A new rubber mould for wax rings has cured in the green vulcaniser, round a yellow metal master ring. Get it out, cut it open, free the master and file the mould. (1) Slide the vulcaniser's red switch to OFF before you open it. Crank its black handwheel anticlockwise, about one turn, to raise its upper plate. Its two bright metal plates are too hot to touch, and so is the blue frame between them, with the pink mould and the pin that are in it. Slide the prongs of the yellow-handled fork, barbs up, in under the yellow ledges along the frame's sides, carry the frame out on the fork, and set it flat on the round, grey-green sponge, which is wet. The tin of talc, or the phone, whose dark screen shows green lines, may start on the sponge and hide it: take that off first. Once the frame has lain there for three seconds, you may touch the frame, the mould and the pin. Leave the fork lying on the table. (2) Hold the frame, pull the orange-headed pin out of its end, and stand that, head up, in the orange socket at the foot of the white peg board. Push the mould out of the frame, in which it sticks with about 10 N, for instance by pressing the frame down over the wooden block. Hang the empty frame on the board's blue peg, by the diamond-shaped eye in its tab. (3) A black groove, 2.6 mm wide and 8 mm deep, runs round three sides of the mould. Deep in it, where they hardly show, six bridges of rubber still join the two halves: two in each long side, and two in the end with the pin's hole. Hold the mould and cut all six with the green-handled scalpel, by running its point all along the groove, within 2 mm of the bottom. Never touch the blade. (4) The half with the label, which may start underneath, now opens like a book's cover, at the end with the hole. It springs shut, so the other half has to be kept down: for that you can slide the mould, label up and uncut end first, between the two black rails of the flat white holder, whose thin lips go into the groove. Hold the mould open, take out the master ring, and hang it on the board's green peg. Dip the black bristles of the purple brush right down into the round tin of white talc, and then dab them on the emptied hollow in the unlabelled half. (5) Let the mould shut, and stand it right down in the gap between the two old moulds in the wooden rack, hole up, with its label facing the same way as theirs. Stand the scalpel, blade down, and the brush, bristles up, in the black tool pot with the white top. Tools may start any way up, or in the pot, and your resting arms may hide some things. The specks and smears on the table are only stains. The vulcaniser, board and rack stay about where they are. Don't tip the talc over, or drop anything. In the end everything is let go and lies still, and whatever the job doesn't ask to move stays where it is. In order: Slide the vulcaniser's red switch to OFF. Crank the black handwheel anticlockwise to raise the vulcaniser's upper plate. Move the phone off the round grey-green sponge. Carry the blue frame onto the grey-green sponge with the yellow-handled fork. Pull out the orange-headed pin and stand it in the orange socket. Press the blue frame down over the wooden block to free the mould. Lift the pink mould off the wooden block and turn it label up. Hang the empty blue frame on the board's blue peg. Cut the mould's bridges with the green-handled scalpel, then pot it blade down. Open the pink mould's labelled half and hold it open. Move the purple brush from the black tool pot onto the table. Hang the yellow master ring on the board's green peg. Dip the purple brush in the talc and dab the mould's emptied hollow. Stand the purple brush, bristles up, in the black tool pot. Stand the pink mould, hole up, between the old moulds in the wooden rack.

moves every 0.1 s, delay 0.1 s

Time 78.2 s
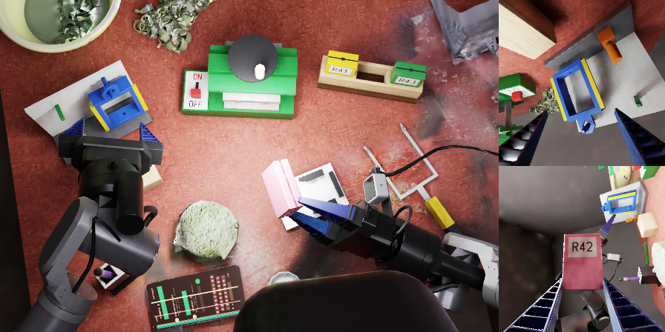C577 R514737289412476541468594486054e609703241 L441751326485568571404472507092e418711217

L496497489503524513500e471477477
L494498488503523514494
L494498488504523515495
L495501487503522516493
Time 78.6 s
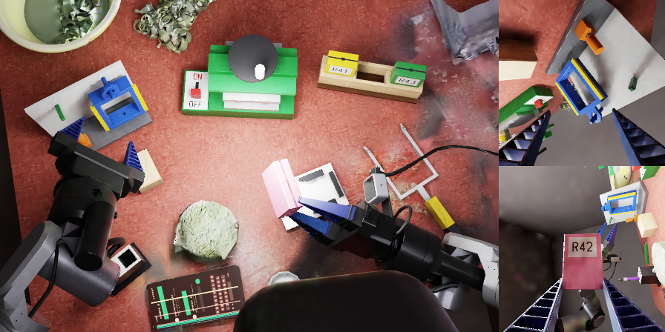C577 R514737289412476541468594486054e609703241 L439749322499563578421452537085e405700209

L494502486503522518495
L493502486504521518493
L492503486504521518495e487477491
L493504486504521519493e489478493
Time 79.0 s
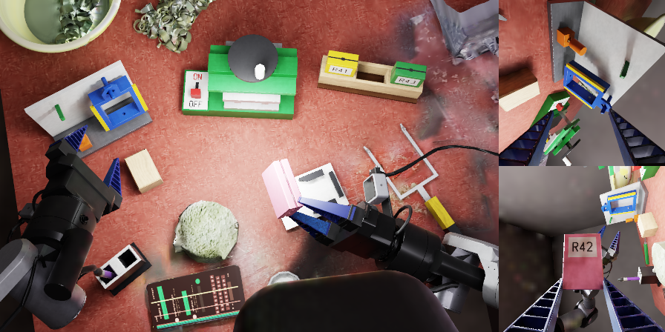C577 R514737289412476541468594486054e609703241 L437749316509559580452432555076e396687205

L491503487504520518495
L493503486503520518493
L492503486504520519495
L493504486505520519493
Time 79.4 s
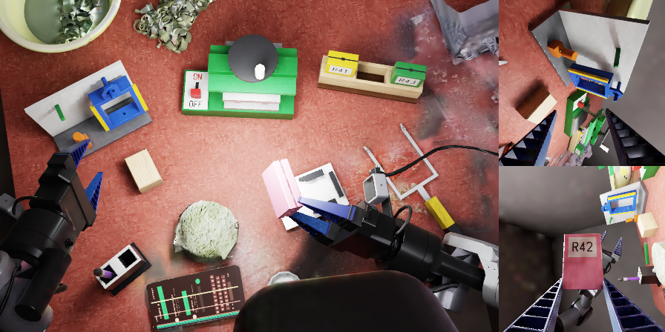C577 R514737289412476541468594486054e609703241 L434750311517558580491420560068e391678204

L492506485505519520495
L491507485507517521492
L491508484508515521494
L491509484509514521492
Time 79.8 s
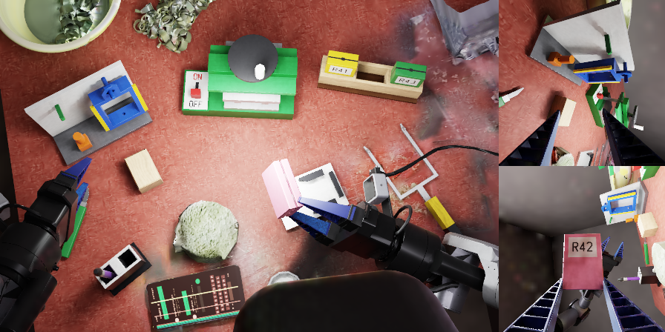C577 R514737289412476541468594486054e609703241 L431752305522556580532419548058e390673201

L491509485510514521494
L491510485510513521492
L490510485510512522495
L490510485509513522494
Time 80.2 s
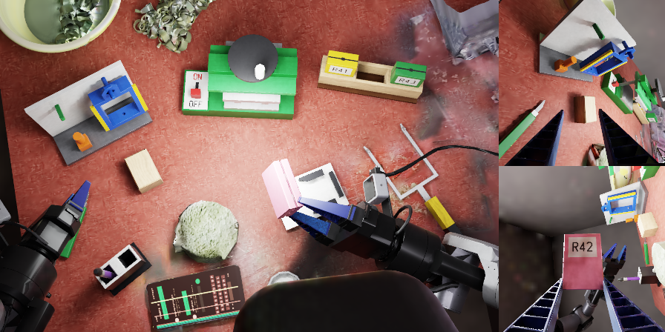C577 R514737289412476541468594486054e609703241 L428755299522551583566429526048e394678191

L490510485509513521500
L489511485510513521494
L488514483509512522500
L486517483508512522500e529522478
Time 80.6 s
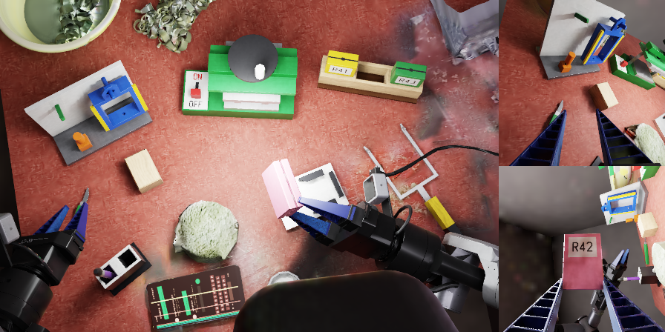C577 R514737289412476541468594486054e609703241 L425760293524546585589454500041e404687179

L487518483508513522500
L487517483508512521500
L487517483508511521500
L489513488506507515500
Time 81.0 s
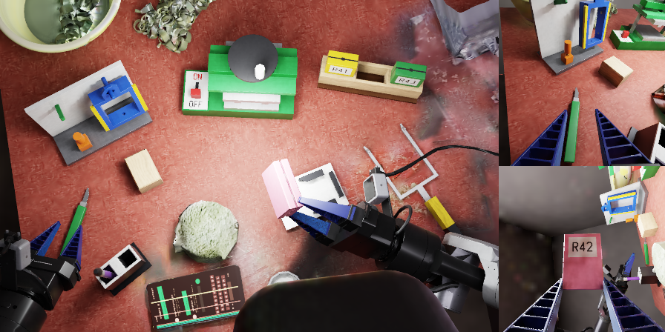C577 R514737289412476541468594486054e609703241 L421767286526544586596487477040e416697173

L492509492503504509500
L496503497502502504500
hold
L500499502
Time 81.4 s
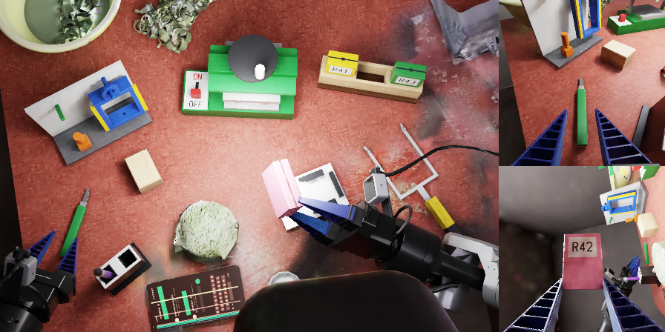C577 R514737289412476541468594486054e609703241 L419770282526544586596500471040e422700171

hold
Le496498501
Le496497501
hold
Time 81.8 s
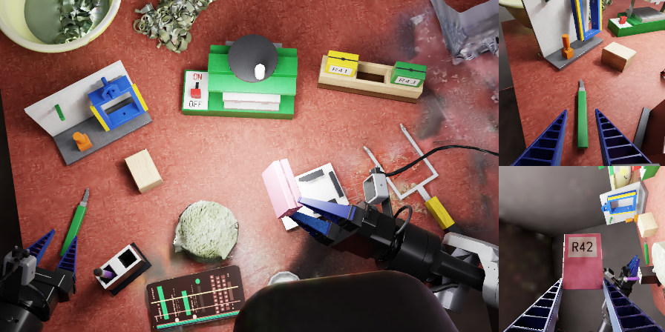C577 R514737289412476541468594486054e609703241 L419770283526543586596499471040e421700172

hold
hold
R500500501504499499490 L501505503
R499500502507498497490 L502510506500501501500
R498500506515496494490 L504516510
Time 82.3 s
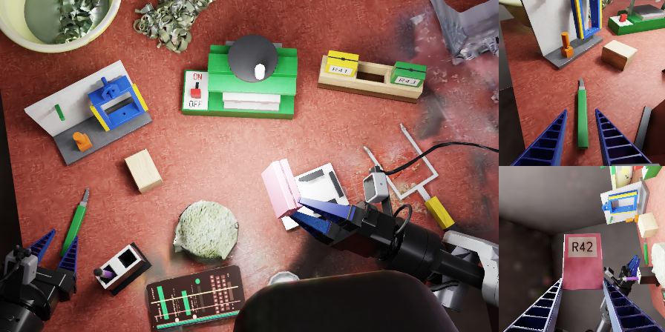C577 R514737289411475539469594489054e609703243 L419772283526543586596500471040e421701173

R497501508522494491490 L505521513
R497501510525493490490 L505517510
R497501510525493490490 L503511507
R497501511525493491490 L502505503500500500460
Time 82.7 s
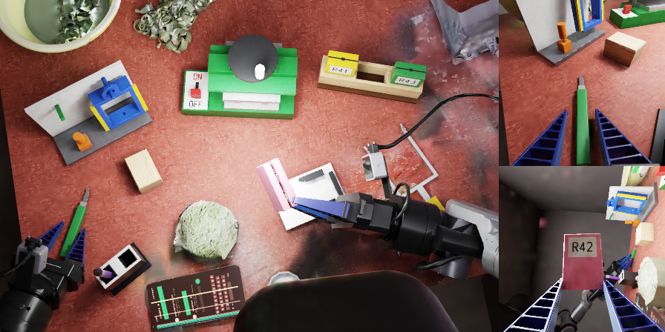C577 R512738291405477522481597517054e606701250 L420778288526543586596500471040e423706178

R496501510525493491490 L502501501500500500460
R496502511525493490490 L501500500500500500475
R497503511525493490490 L501500500500500500485
R498504511525493490490 L501500500500500500485
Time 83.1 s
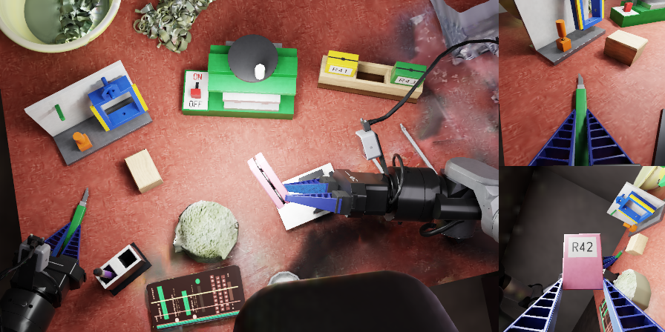C577 R510739295401485504489586550054e604698258 L420779288526543586596501470015e423707179

R497505510525493490490 L500500500500500499485
R497505510525493490490 L500493500
R497505510525493490490 L500486500
R497504509525493490490 L507478503501505503490
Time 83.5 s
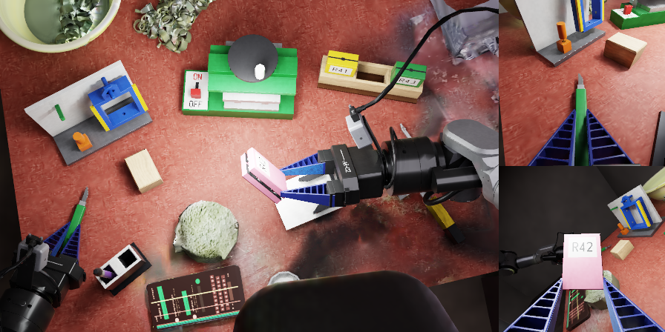C577 R509742299400501491494562578054e602692265 L420777288526543586596500471016e422705179

R496505509525492490490 L514474507502511505490
R496506508525492490490 L524476515503519507490
R496506509525493491490 L532481519504524510490
R496506508525493491490 L536481523505526511490
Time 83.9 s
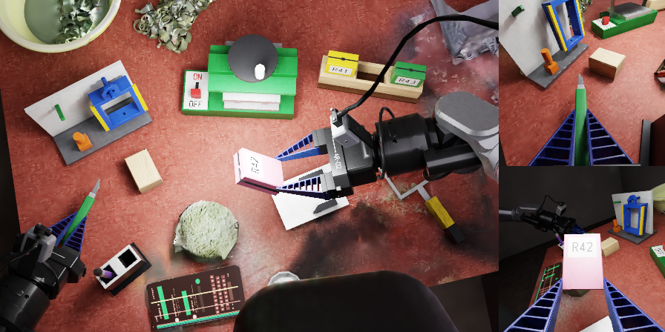C577 R507745303403521484491530595054e603686270 L427769292539544581588509453016e414701181

R496506508525492490490 L536482522505527510490e474491537
R496506508525492490490 L535482522506527510490
R495507508525492491490 L533483521505526511490
R495508507525492491490 L533483521505526511490
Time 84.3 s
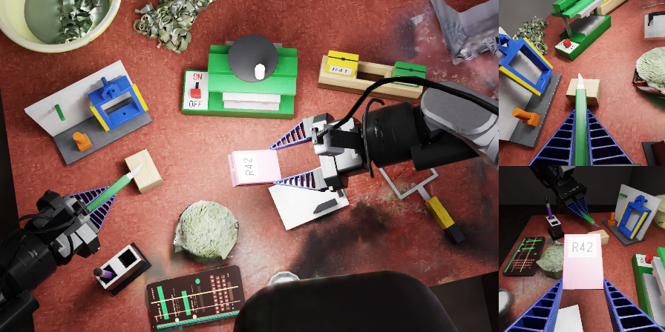C577 R506749307410541486482495598054e604680273 L442761301561547564561525424016e405698196

R496508507525492491490 L533482522505526511490
R496508507525492491490 L533483522505526511490
R496509508524493490490 L533482522505526510490
R496510507524493490490 L532482522505526511490
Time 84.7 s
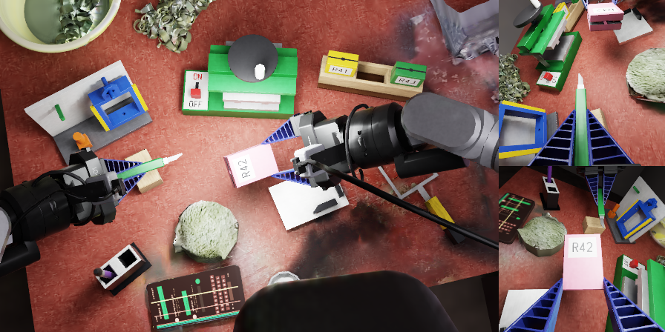C577 R505753311418557494468463587054e604674276 L456755309573554541523538410016e401695217

R496510506523492491490 L532482523505526511490e509486559
R497507503516494494490 L532482522505525510490
R498504502511497496490 L531483521505524510490
R499502501505499498490 L522487515504518507490
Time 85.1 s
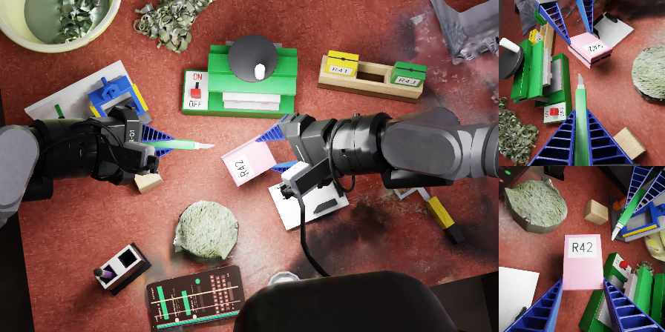C577 R503756314425566506456444570054e601668279 L470748317575564517482544412016e406690239

L514490511502511504490
L507499505501505503490
L508501501
L511504498
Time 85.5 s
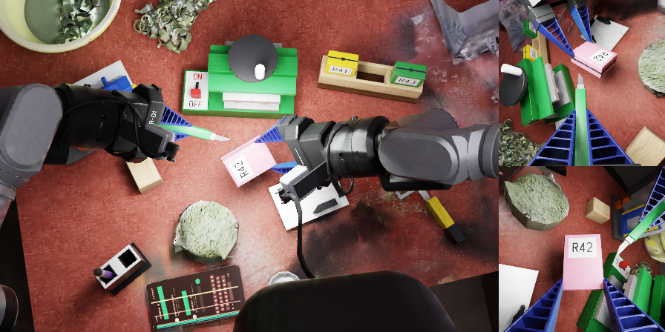C577 R503757314426566507455443569054e600666281 L475746321573568508467545417016e411688250

L515505497
L513505496
L508504497
L504502499
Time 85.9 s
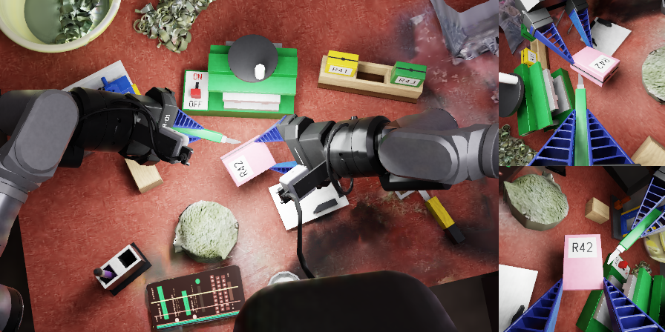C577 R503757314425566507455443569054e600666281 L480747320573568508467546417016e412689250

hold
hold
hold
L502500500499499500490
L503501499
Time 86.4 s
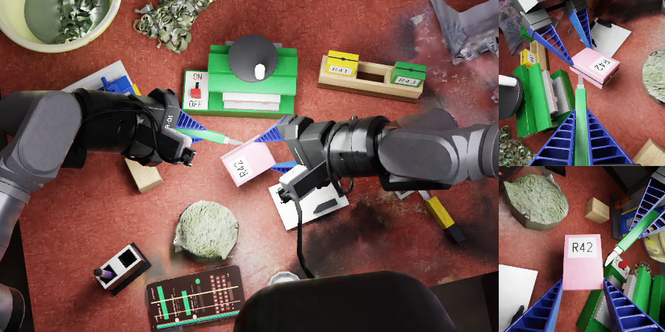C577 R503757314425566507455443569054e600666281 L481748320573568508467545417016e413689250

L505501499500499501490
L505502499
L503501499
L502501499
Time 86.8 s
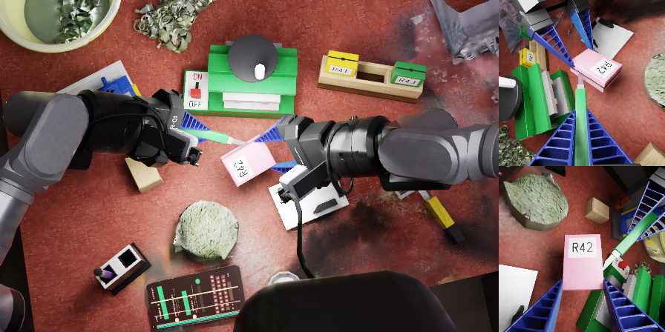C577 R503757314425566507455443569054e600666281 L482748320572569509468545416016e413690250

L503502499
L505502499
L504502499
L503501498
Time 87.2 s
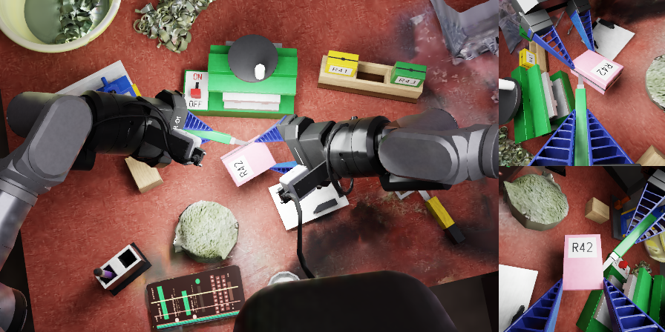C577 R503757314425566507455443569054e600666281 L484749320572569509468545416016e413690250

L502501499
hold
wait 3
L502501500
L503501500
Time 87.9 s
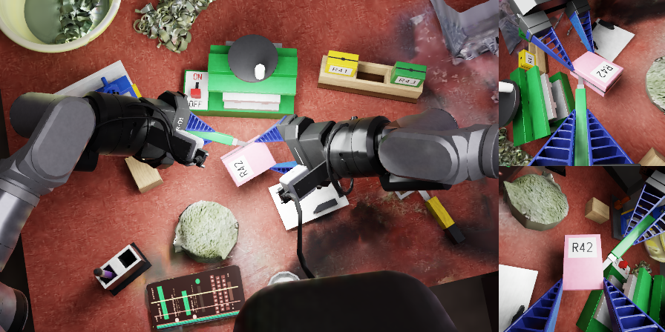C577 R503757314425566507455443569054e600666281 L484749320572569509468545416016e414690250

L504501500
L504501500
L499501498
L493501495
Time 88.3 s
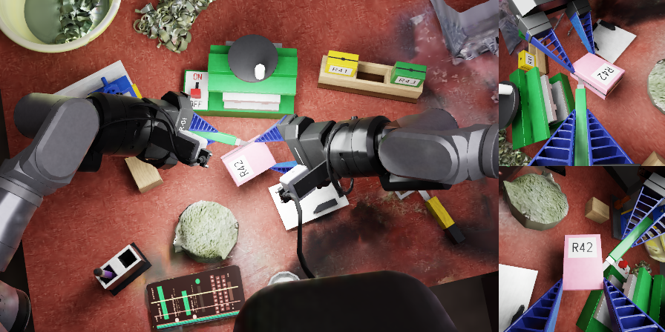C577 R503757314425566507455443569054e600666281 L486750320572569509468545416016e414691250

L490501493
L489501493
L489501493
L489501492
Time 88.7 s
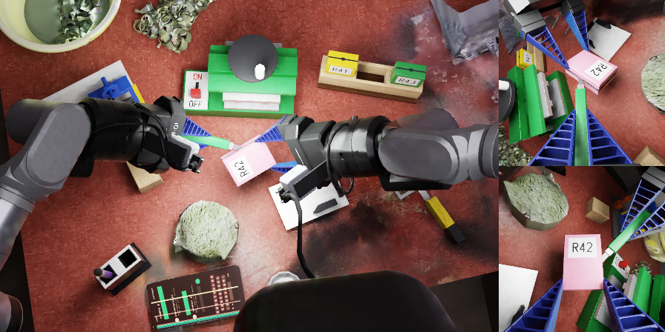C577 R503757314425566507455443569054e600666281 L482750318572569509468545416016e412691248

L490501492
L490501493
L490502493
L489502492
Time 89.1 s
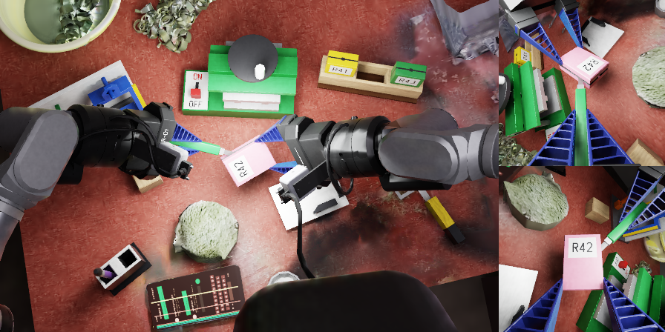C577 R503757314425566507455443569054e601666280 L478750315572569510468545416016e409690245

R501501499499505503490 L489499495
R501501498497509506490 L491498499
R503502498497507505490 L494499499
R501502498497508505490 L495497501
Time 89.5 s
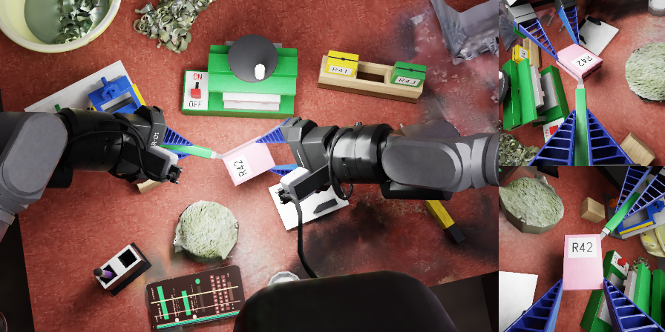C577 R503757313423563511463442573054e602668279 L475750314572569509468545416016e408690244

R501502498497511507490 L494496502
R502502497497509506490 L494498500
R503502498497509506490 L497499501
R501502497497510507490 L500498503
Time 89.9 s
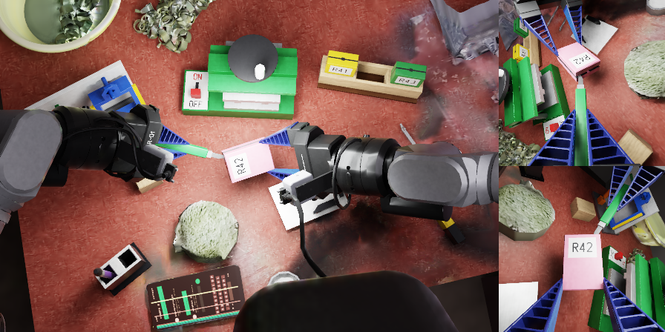C577 R504757313420556519478442579054e605673275 L474749314572569509468544416016e407689244

R501504494496511507490 L502498503
R501503494495511507490 L503499502
R500503494497505504490 L502499501
R499502496
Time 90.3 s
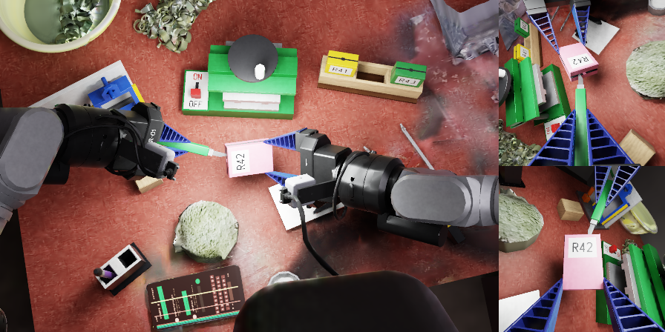C577 R504758313418550529496444583054e608678271 L474749315572569509468544416016e408689245

R499501498
R500501498
R500501498
R500501498
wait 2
R500501499499502501490 L501500502
R500501498498505503490 L503499503500499500490
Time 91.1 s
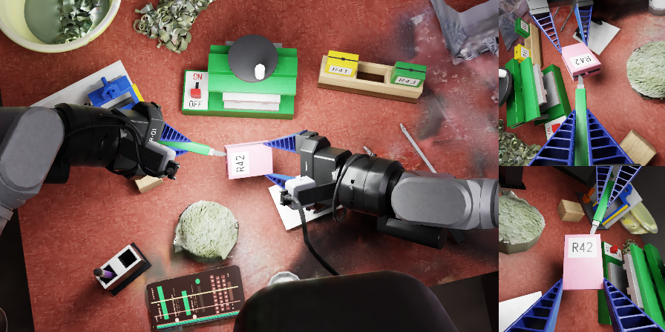C577 R504758312418549529497445583054e608679270 L474749315572569509468545416016e408689245

R499501497498504502490 L503500502
R499501498498505503490 L503500501
R499500499498507505490 L503500501
R500501498497509506490 L503501500
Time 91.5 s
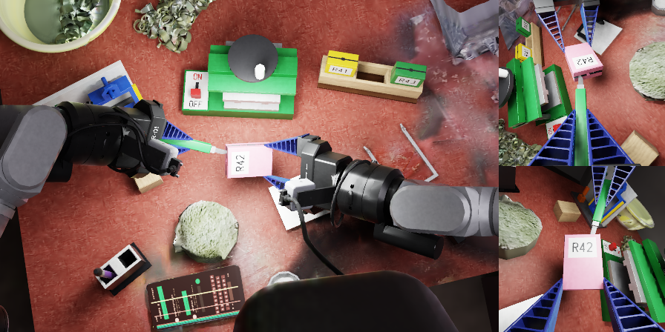C577 R504759311418547534505447585054e609681268 L475749316572569509468544416016e408689245

R500500499498509506490 L502501499
R499500498498509506490 L502502498
R499500498498509506490 L501503497
R499500500499505503490 L501503497
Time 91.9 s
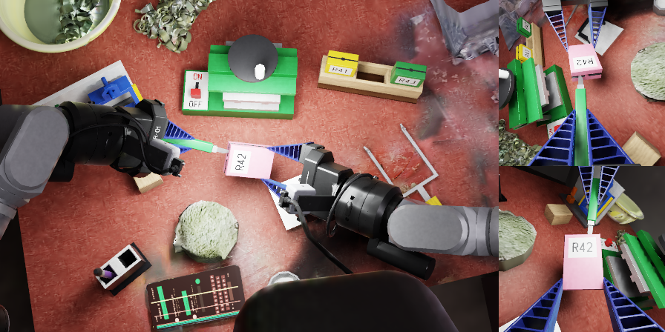C577 R504759311419541543520451585054e610686264 L476749316572569510469545416016e408689245

L500501498
hold
hold
hold
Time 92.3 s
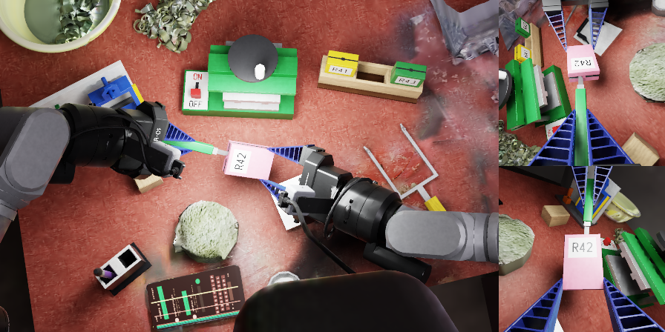C577 R504759310420540544523452585054e610687263 L476749316572569510468545416016e408689245

hold
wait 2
R500500499498504503490 L499500500
R499500498497509506490 L498500500500501499490
R499501497497511508490 L499501498
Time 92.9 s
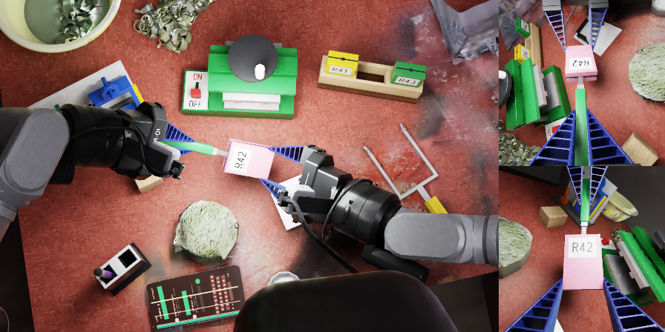C577 R504759311421539547528454584054e609689262 L476749315572569509468545416016e408689245

R500502497497511508490 L500502498
R500503497496512507490 L499502497
R500502499496513508490 L498502498
R499501498497511508490 L498502497
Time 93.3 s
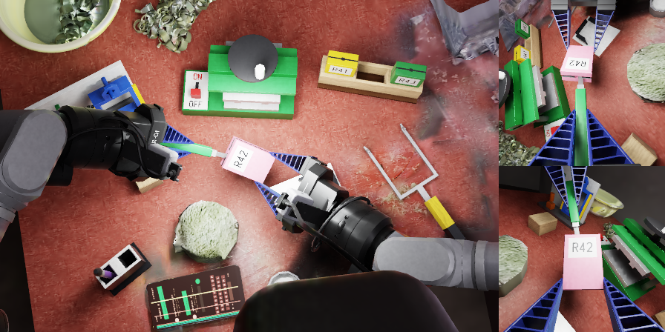C577 R503760309426533558547463580054e608696256 L475750315573568509469545416016e408690244

R500501499497510506490 L498502497
R500501501497510506490 L497502498
R499500499498510507490 L497501498
R499500499497512507490 L496499500
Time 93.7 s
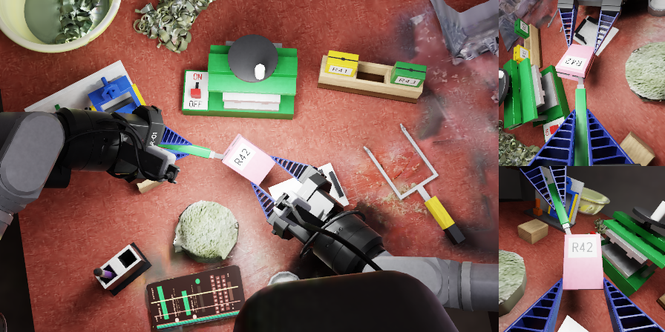C577 R502760308432528568562472574054e605703250 L475750314573568509469545416016e408690244

R499501499496513508490 L496498503
R498500499497513508490 L496497504
R499503498497512508490 L498497505
R499502498497511508490 L501499503
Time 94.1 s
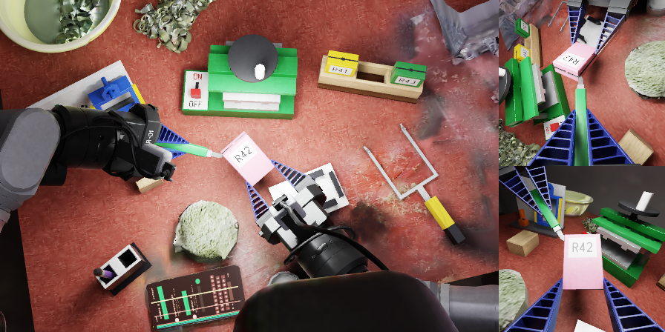C577 R501760308442524578577483562054e599709243 L473749315573568509468545416016e408689244

R500502499497511506490 L504501502
R500502499497508505490 L504502501
R500501500498507504490 L504502500
R500501500498507504490 L505503499
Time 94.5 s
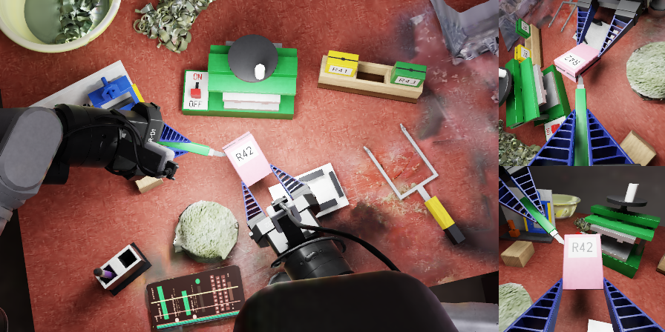C577 R501760307451523584586493551054e594714238 L475749315573568509468545416016e408689245

R499501499498506504490 L505503499
R501501500500503501490 L503502499
R502501501
R502502501
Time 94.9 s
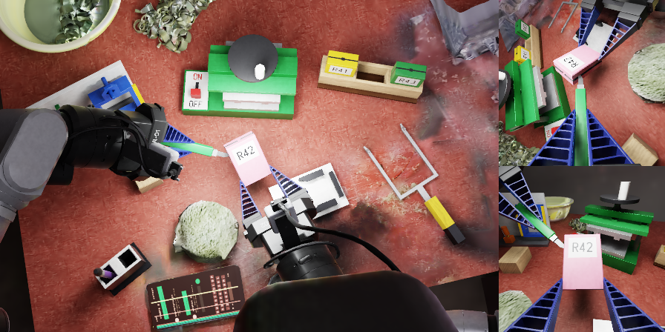C577 R500760307456523587589497546054e591716236 L476749315573568509468545416016e408690245

R501502500
hold
hold
hold
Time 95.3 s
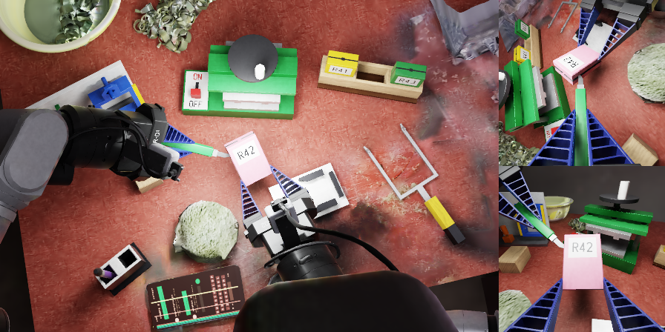C577 R500760307456523587589497546054e591716236 L476750315573568509468545416016e408690244

hold
L502503497
L505506494499499500490
L506508490
L506508489
L505508489
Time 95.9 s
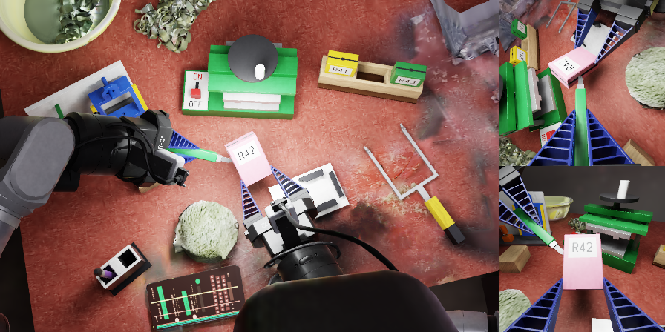C577 R500761307456523587589497546054e591716236 L478752312573568509469544416016e408691243

L505507490
L504507490
L504507490
L503505494
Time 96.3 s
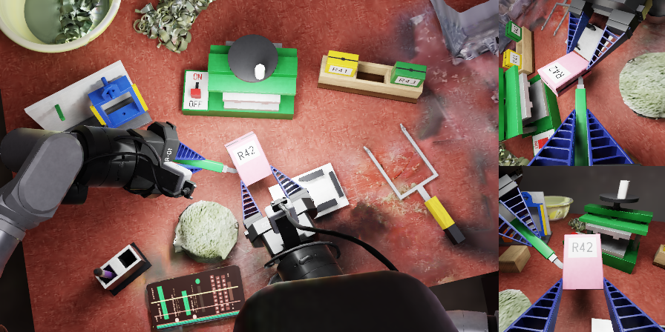C577 R500761307456523587589497546054e591716236 L480755309573568509469544416016e408693240

L502502497
L502501499
L503501499
L501498503
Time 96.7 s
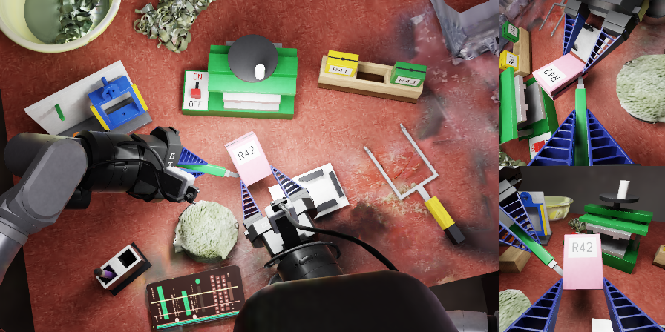C577 R500761307456523587589497546054e591716236 L481756307572568509469544416016e408693240

L498494507
L496492509
L496491510
L496491510
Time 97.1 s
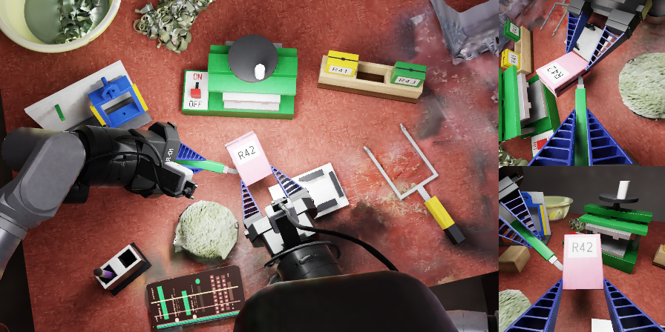C577 R501761307456523587589497546054e591716236 L480755309572568509469543416016e408692241

L496491510
L496491510
L496491510
L496492510
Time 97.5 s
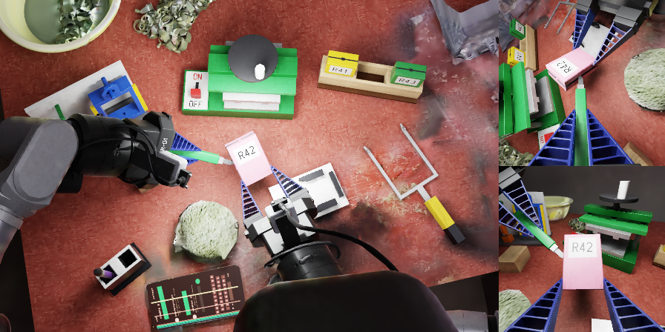C577 R500761307456523587589497546054e591716236 L478752313572569509469543416016e409691243

L496492510
L492492508
L490492506
L489494503
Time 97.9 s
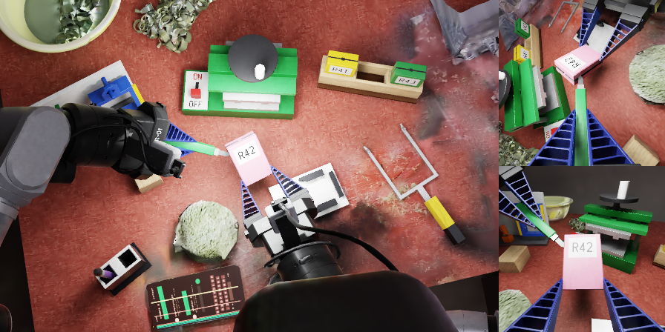C577 R500761307456523587589497546054e591716236 L476749316573568509469544416016e409690245

L493496502
L494497502
L494497502
L493496502
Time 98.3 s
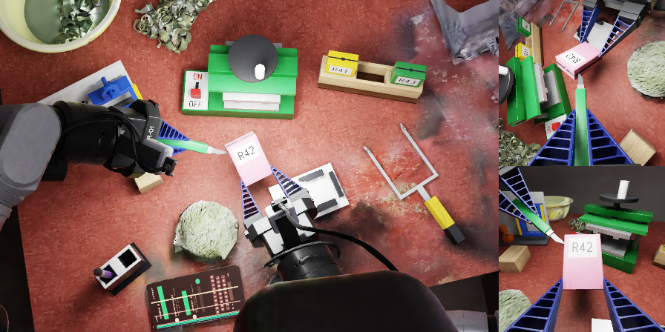C577 R500761307456523587589497546054e591716236 L473748316573568509469544416016e408689245

L493496502
L493496502
L494496502
L497497502
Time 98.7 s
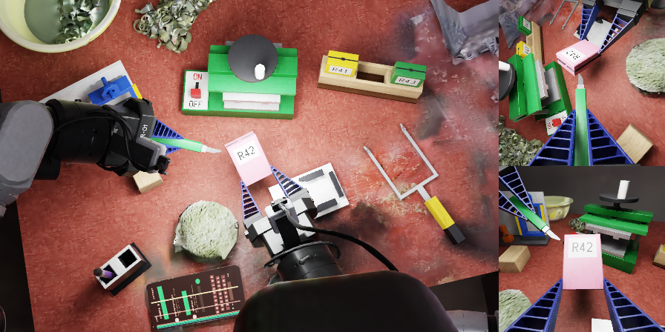C577 R500761307456523587589497546054e591716236 L471748316573568509469544416016e408688245

L498498501
L499498501e498495502
L499498501e498495502
hold
